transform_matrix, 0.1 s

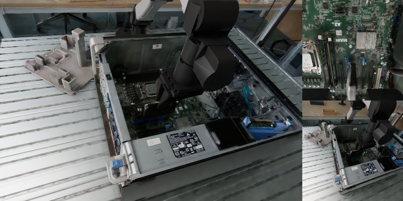R 424 179 115, 3 -5 -100, 83 55 -1, 12. Camera 746 186 497, -65 -6 -76, -25 96 15
matrix: -0.550 0.834 0.028 0.424 0.833 0.551 -0.053 0.179 -0.059 -0.006 -0.998 0.115; gripper: 0.012

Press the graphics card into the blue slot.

matrix: -0.554 0.832 0.023 0.424 0.830 0.554 -0.059 0.179 -0.062 -0.014 -0.998 0.113; gripper: 0.000
